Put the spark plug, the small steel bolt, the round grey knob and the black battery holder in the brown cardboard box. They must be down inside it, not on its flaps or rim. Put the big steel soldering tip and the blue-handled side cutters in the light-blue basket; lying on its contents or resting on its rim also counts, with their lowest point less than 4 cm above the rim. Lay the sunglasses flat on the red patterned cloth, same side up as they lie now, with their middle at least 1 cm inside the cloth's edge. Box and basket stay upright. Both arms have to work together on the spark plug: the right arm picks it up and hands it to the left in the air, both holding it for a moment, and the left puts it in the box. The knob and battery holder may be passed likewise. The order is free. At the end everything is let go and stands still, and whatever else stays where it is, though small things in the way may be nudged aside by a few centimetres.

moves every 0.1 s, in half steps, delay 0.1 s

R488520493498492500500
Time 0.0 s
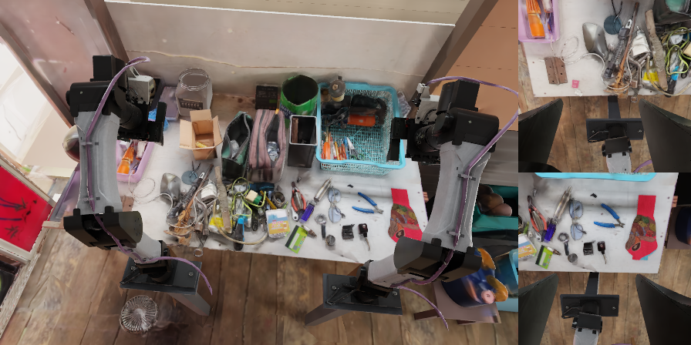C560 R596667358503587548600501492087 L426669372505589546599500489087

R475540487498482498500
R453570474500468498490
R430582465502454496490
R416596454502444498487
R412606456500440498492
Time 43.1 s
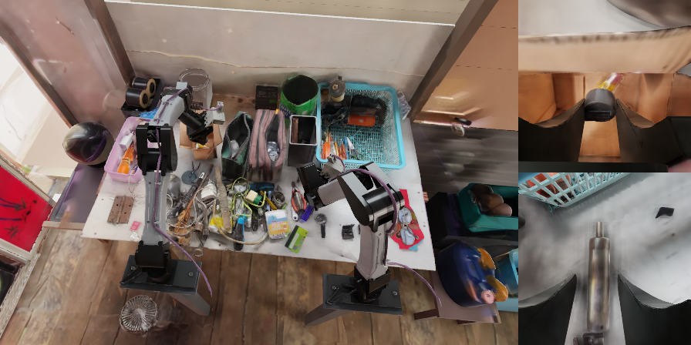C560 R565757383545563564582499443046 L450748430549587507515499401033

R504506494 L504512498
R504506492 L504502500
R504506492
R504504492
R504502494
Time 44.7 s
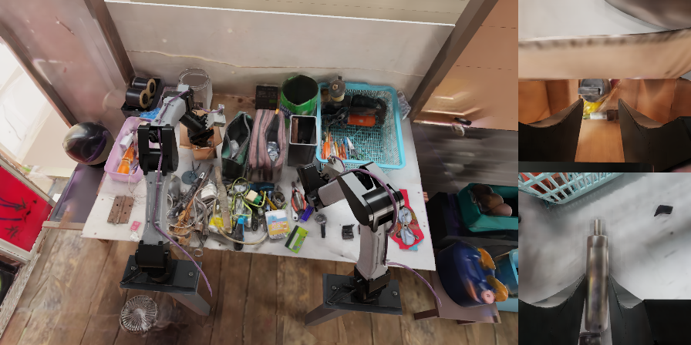C560 R565758382545564563582498443023 L450750429549587505515497401039

R476374533520500509490 L501342524522498499500
R466374506518502507490 L498346500514500499500
R461382480514502507490 L497356480508500500500
R475370471516502507490 L509340474512494499500
R495352478522502509490 L519320473518488497500
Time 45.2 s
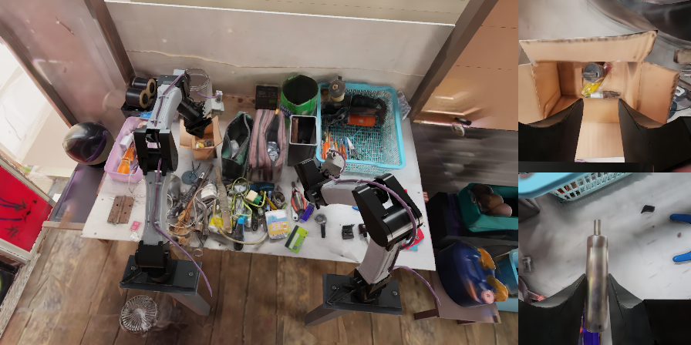C560 R562743376543566562584495447023 L450732427549587504515496401039

R528342495524500509490 L563328477522476493500
R550346500522498505490 L603348481521466489500
R573368511514492501490 L634410454507458488500
R589384524508490498490 L643470429493452486500
R590412546502484496490 L634494415487446489500
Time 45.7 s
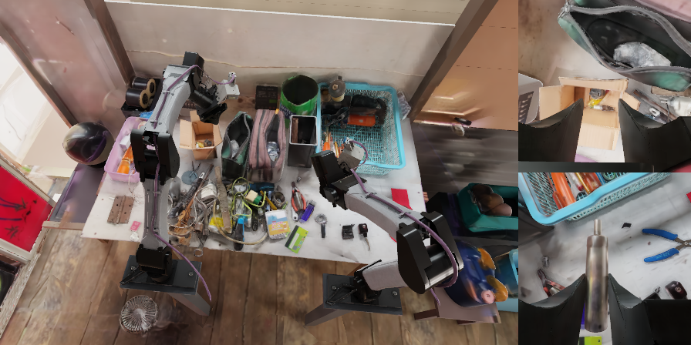C560 R569720373540562568585503448023 L470710425554582522525510404039

R585430566500480494490 L624484418490442490500
R576450586500478496490 L621462426496440490500
R571466599498476496490 L619448434503438488500
R567476605498476498490 L617448440505436488500
R567470609502476498490 L613456442505436488500
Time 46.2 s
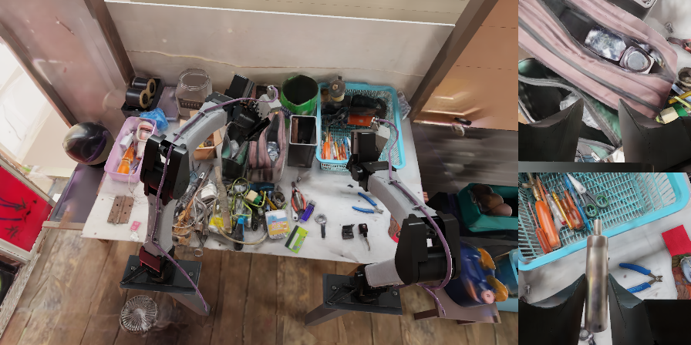C560 R588715385537565567588498453023 L503711409553578533547505412039

R569464613506478500490 L612462449505434488500
R572464615508478500490 L612464453507434488500
R571486609510480502490 L608490463511428485500
R571504603510480502490 L609516477517422483500
R566530585508480500490 L570576493515418485500
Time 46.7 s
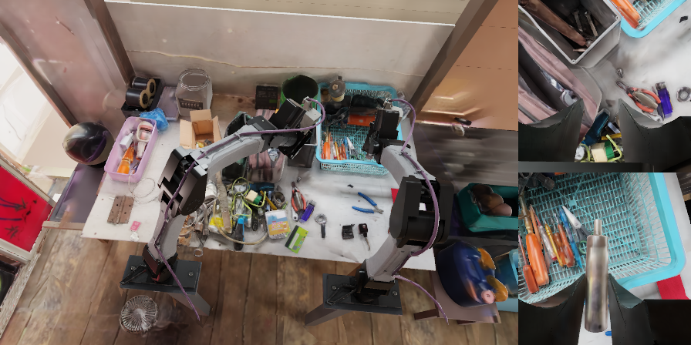C560 R603718405530566569592498462023 L534709394548573550569504428039

R562546575508480500490 L532614506515418485500
R545546564508482500490 L487630521513424487500
R535540560508484500490 L459638526510432494500
R521516553510488500490 L457608526508446498500
R516496547512490499490 L465572524508458498500
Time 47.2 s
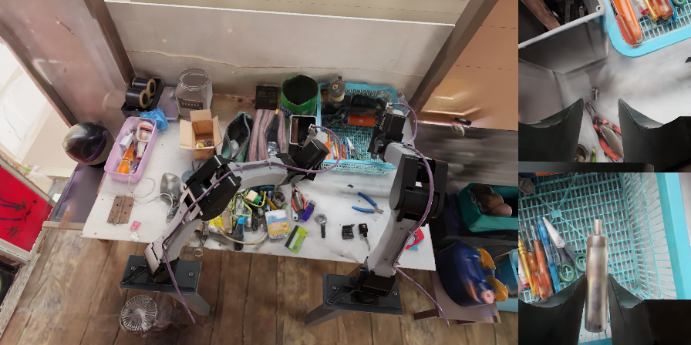C560 R612735415523568570595498470023 L544733392532565569591500458039

R516474537512494499490 L475528517508470498500
R518464533512498499490 L481504513508480498500
R519460529512500499490 L484496511506486500500
R519462525512500499490 L482498509506488502500
R519464523510500500490 L484498507504488502500
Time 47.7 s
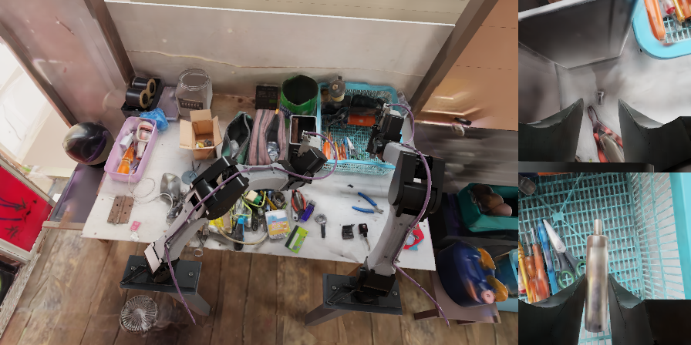C560 R612738418521567571596498473023 L542740393526563573595499468039

R517466523510500500490 L484498507504488502500
R515470519510500500490 L486498507504492502500
R506484510 L490500504502494502500
R502492504 L494500502
R500492502
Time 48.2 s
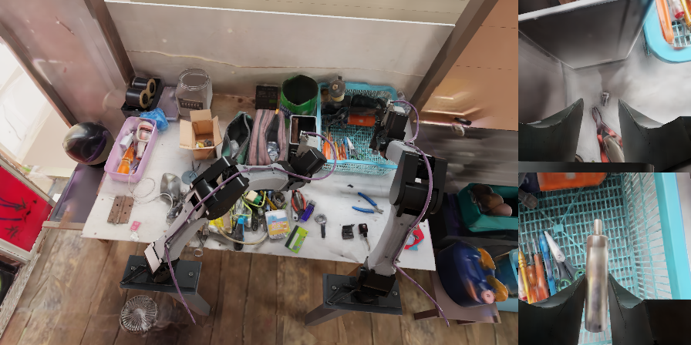C560 R614734420521564574596500473023 L540740394522562576596500472039

R500494502
R502494502
R502494502
R502494500
R500494502
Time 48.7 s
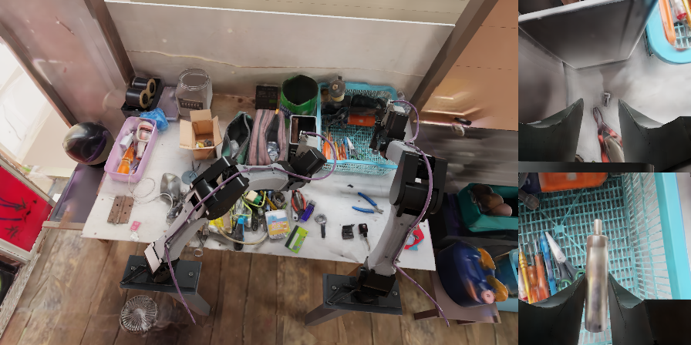C560 R614734421521564574596500473023 L540740394521562576596501473039

R500496500
R500496502
R500496500
hold
R500496500
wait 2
L502496500
R503516512 L504510502500502500500
R507534522 L508524504500504500500
R510562536 L510544506500506500500
R512598535492502502490 L510560506500508500500
R512618533488502503490 L506568504500508502500
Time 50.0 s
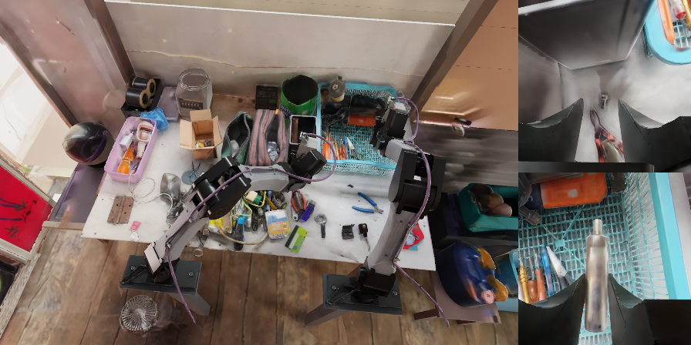C560 R616735426521560577596500473023 L542743395523561576596499472039

R512616533490502502490 L500570502498508504500
R509590528494500502490 L492572498496506506500
R507570522 L490570498496504508500
R505552514 L488558499498504506500
R504544510 L490546498498502506500
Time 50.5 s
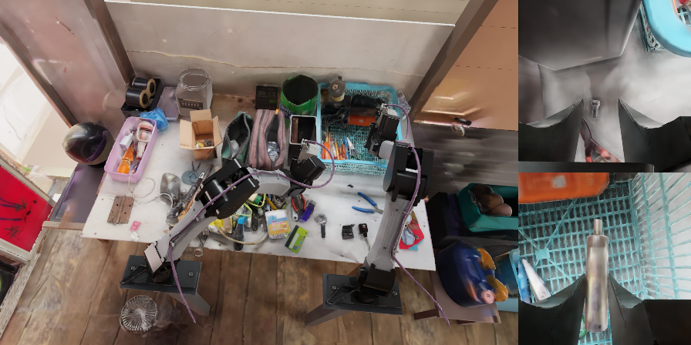C560 R618751433521563575596500473023 L544753395526561575595499468039

R502538502 L488532499
R502536496 L488524499
R500534494 L488520501
R500532492494500502490 L490518500
R500532494 L490518500
R500532494 L490518500
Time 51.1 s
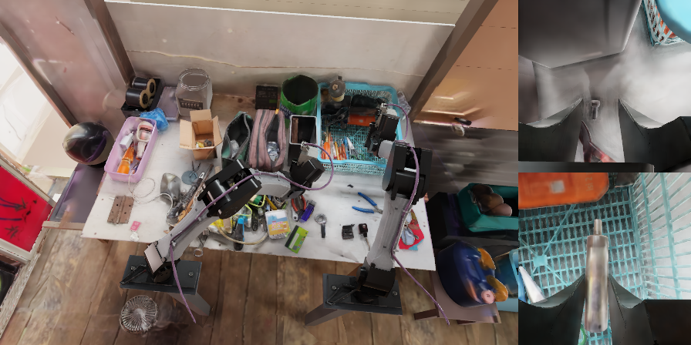C560 R618752435521562576596500473023 L544756395526561575595500468039

R500530492 L490516498
R500520494 L492512498
R498508496 L494508496
L496506498
L496504500
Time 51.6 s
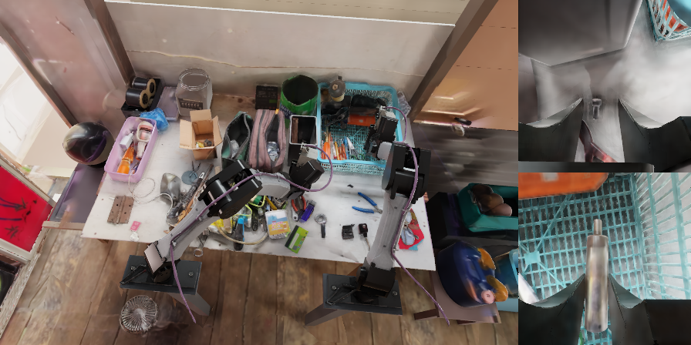C560 R618756434521564574596500473023 L543757395525561575595501467039

L496504500
L496504498
L496504498
L496504498
L496504498
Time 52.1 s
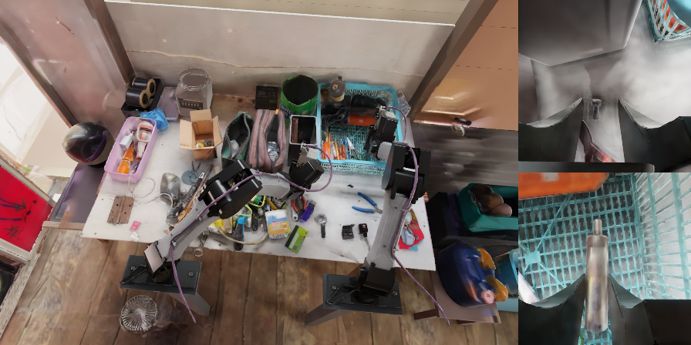C560 R618756434521564574596500473023 L543757395526561575595500467039

L496502498
L496502498
L496504498
L496502500
R500502498500500500520 L496502500500500500461
R500502498500500500520 L498504500500500500461
R498502498500500500517 L496502500500500502482
R498502496 L494502500498500502491
R498504496 L494502500500500502491
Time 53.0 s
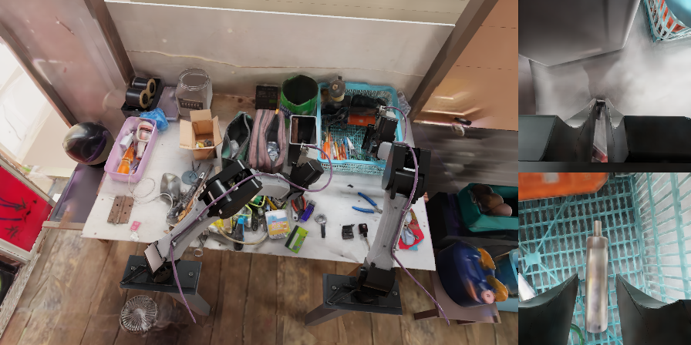C560 R618756434521563574596500473042 L544757395526561575594500467009

R500504496 L494502500500500502491
R500450502506500498500 L508436510504500494491
R500398508514500495500 L523368519509500486491
R496370490516500495500 L522330509509498484491
R493348474516502495500 L528298505511496477491
R488346453510502498500 L529256515509490472491
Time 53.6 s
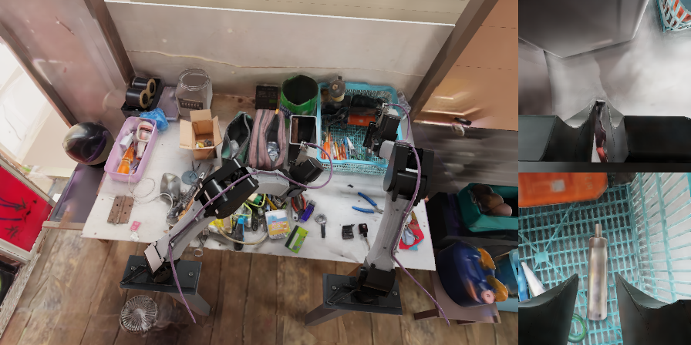C560 R618747433521561576596500473042 L539753393522566572594505467009

R485358439506502498500 L527234525507484470491
R483366431 L510232544506480466491
R481368429 L483240559506476466491
R481370429 L441286573503474470491
R480370427 L418324578499474474491
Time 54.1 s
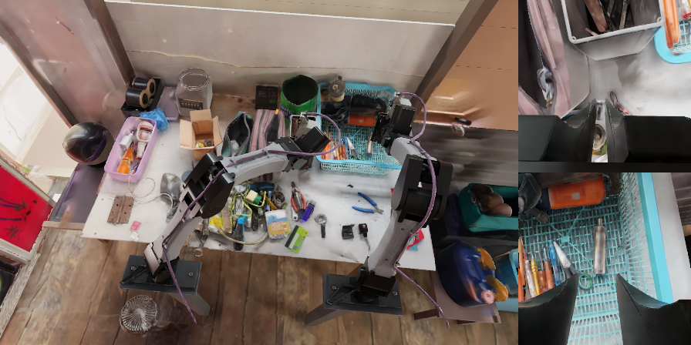C560 R615721420521560577596500473042 L532721395512573568597506475009

R480434409494486498500 L396374579497476478491
R477498391484470499500 L390402581497480480491
R476538377476450497500 L382420580497484482491
R482542369474436497500 L376428578499486484491
R480522379484426495496 L376424578503490484491
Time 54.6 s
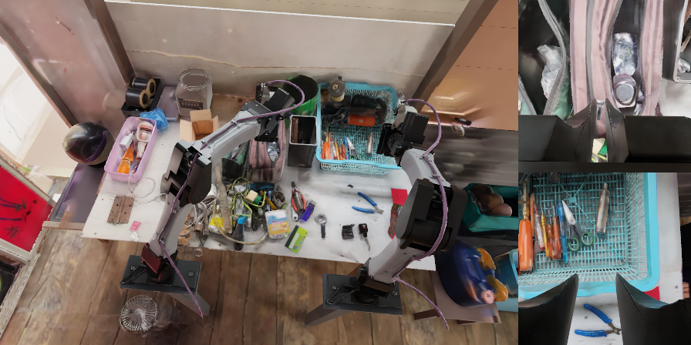C560 R611716398511568572599499486042 L503714411499581558600505494009

R479506391494418494500 L374422576505492486491
R477524401496414494495 L372424576505492486491
R479548405496412494500 L372424580505492488491
R480566411496412494500 L378436590509492488491
R482572417498412494500 L380468596508494490491
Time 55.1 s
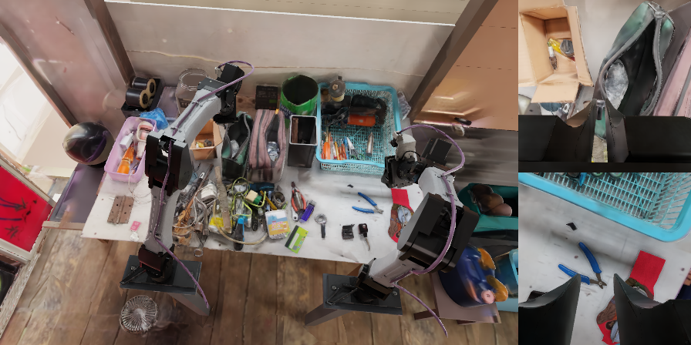C560 R610725373480578560595502530036 L470710424494586550600503507009

R483576447500418494500 L394520581500494494491
R484580469500426496500 L407548575498494494491
R486564491502442496500 L443538559502498496491
R490544504502456498500 L470518549508500496491
R495518512504472498500 L498484540514502495491
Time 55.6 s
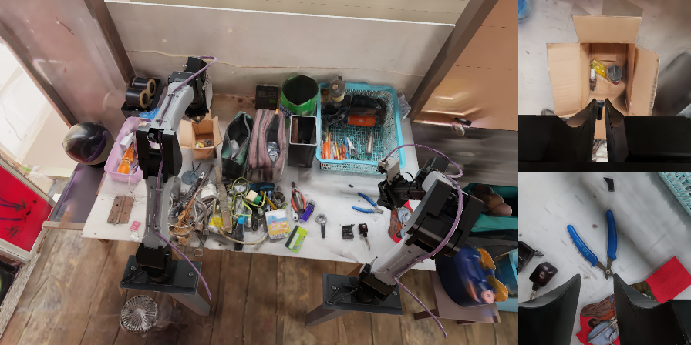C560 R607740363458581541574504568036 L445722435490591541599504515009

R499500516506484500500 L512462537518502493491
R501492514506492502500 L514454539522502493491
R499490512504494502500 L512456537520502495491
R496492510 L510458534518500495491
R498492510 L510458532518500495491
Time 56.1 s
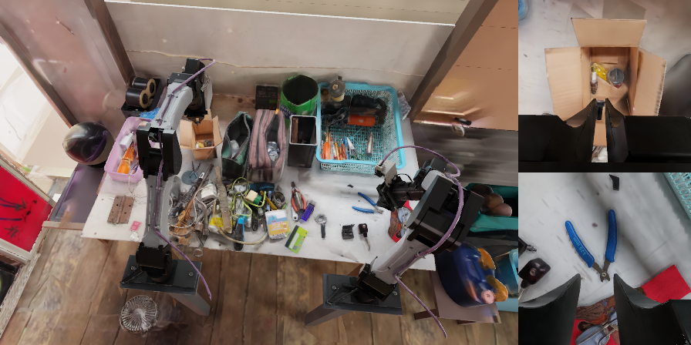C560 R608742363456581539568501573036 L445724436491591541599503514009

R496494508 L509464526516500497491
R496498504 L505476516510500498491
R496500502 L504482508506500498491
L504484506
L502490502
